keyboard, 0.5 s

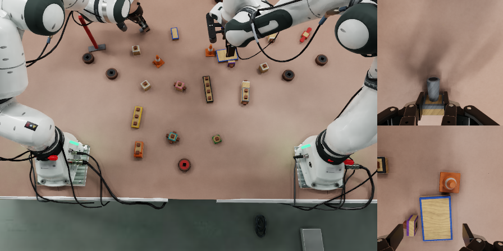R 166 1052 712, 0 100 0, -11 0 99, 89. L -210 1107 868, 23 96 14, -52 0 85, 32. Camera 1123, 0 95 31, 100 0 0

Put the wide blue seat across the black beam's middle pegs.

R> a14 f28 s1 q3 L> x31
